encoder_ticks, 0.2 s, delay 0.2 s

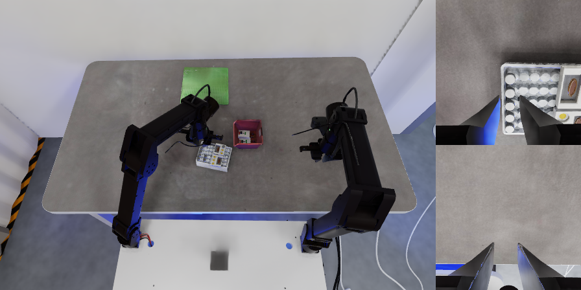R joints -6 85 75 -79 0 -8, 250 -336 149, 0 0 -100, 2 -100 0, 24. L joints -31 123 103 -69 0 -21, 353 83 54, -1 1 -100, -19 -98 0, 20. Camera -158 -19 968, 49 3 -87, 3 -100 -2
1975,3013,2903,1146,2050,1957,24,1694,3449,3215,1267,2043,1808,20

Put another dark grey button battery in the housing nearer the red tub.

1975,3013,2903,1146,2050,1957,23,1693,3454,3203,1285,2042,1808,20
